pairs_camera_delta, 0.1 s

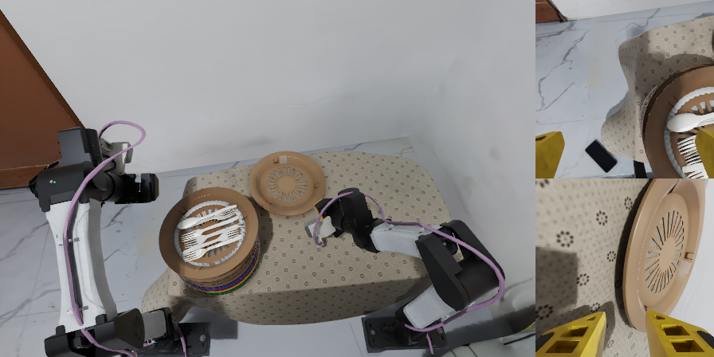R 164 104 999, -46 -12 88, -41 -85 -33, 29. L -321 24 739, -2 6 100, 100 -5 2, 94. Camera 943, -1 -55 -83

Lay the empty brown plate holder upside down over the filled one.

R: position x=-4 y=-12 z=+5 rotation rx=+1.5 ry=-0.1 rz=-0.1 grip=+1 | L: position x=+0 y=+0 z=+0
